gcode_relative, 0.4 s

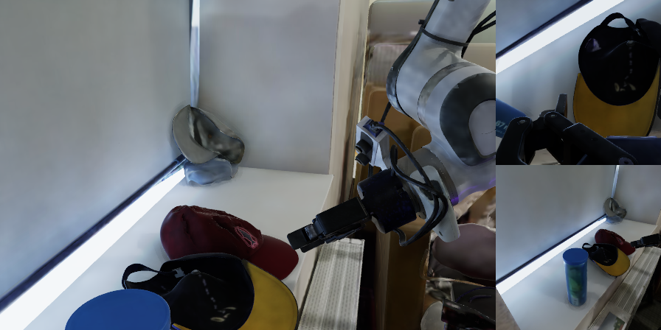R 432 -1 137, 82 33 -46, 6 -86 -51, 86. Camera 313 509 420, 33 -89 -30, -94 -35 0

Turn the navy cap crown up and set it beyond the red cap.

G91 G1 X-23.0 Y-12.6 Z-27.3 A3.6 B5.8 C-8.5 S86.4
